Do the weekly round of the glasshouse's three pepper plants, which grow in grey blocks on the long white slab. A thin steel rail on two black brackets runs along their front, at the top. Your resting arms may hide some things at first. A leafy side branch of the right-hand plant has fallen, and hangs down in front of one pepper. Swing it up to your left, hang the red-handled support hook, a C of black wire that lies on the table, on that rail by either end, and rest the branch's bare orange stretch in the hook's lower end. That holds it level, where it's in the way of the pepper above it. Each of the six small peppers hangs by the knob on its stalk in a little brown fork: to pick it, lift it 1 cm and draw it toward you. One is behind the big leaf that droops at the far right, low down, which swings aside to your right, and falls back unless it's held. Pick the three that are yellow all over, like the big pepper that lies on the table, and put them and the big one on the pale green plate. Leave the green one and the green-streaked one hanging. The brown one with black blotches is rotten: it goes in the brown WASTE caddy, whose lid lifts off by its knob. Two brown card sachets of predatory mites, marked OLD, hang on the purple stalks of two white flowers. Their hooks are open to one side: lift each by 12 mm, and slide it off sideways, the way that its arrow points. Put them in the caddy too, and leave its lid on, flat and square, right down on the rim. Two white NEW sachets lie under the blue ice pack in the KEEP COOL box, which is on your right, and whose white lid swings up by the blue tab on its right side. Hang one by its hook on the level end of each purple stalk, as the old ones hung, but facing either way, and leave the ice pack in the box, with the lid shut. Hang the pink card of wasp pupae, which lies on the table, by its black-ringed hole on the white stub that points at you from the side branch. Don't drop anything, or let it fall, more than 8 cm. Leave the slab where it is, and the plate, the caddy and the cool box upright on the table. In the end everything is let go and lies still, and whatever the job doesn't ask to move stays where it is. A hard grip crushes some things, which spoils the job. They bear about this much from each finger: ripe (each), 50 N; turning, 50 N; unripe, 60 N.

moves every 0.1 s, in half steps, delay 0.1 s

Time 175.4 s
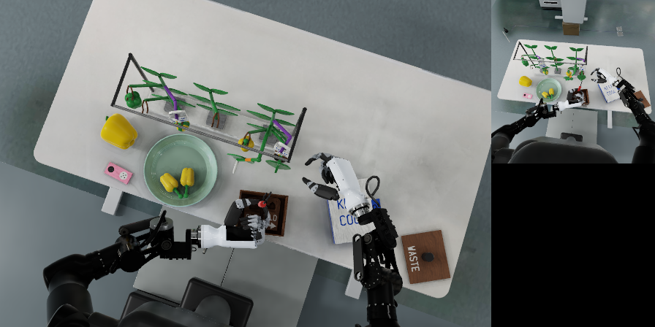C582 R539855292405524522523500597031e576816192 L511843272556497582582516445013e399832227

L440482597492454482491e500510475
L468498543495478491491e501506485
L495504504497494499491
hold
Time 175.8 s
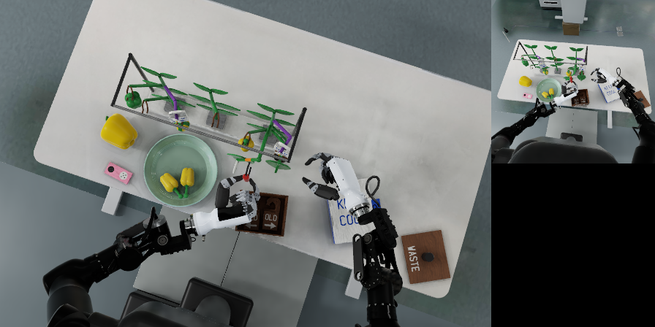C582 R539855292405524522523500597031e576816192 L503840286536496593593507464013e399833224

hold
hold
hold
L504500511499502498491
L510500522499502496491
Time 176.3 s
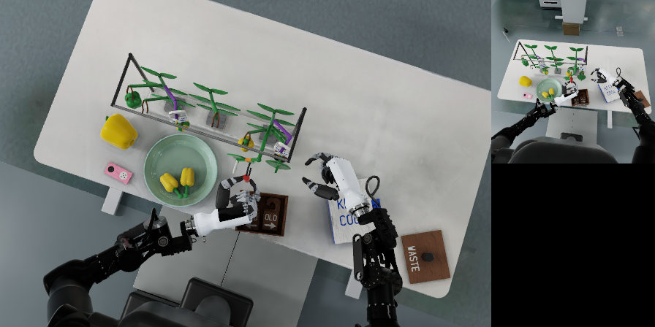C582 R539855292405524522523500597031e576816192 L504841285536496593593507464013e400833224

L510496530500500494491
L509496520
L508496523
L507496527
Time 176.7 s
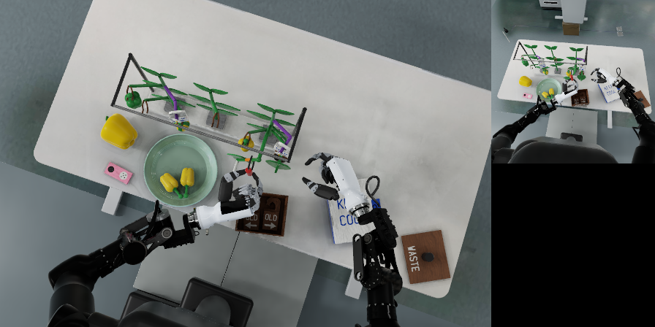C582 R539855292405524522523500597032e576816192 L505841290537496593593505463013e402833227

L503494522
L490492514504500499491e489490518
L478490510506500498491e480488515
L470492512508498499491
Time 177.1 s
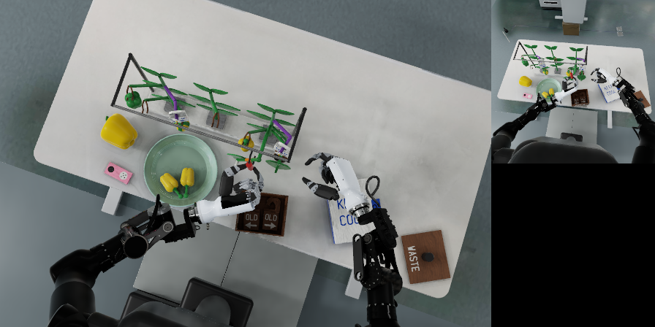C582 R539855292405524522523500597032e576816192 L505840293537494593593504463013e403832230

L480494509
L481492506506498500491
L477484506510500499491
L472482505513500500491
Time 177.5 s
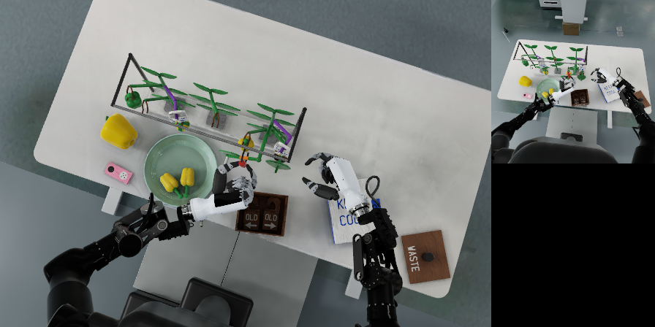C582 R539855292405524522523500597032e576816192 L501838294536489593593505464013e399831230

L479488505511498501491
L482486504511498501491
L484480503511498501491
L482476504513500502491
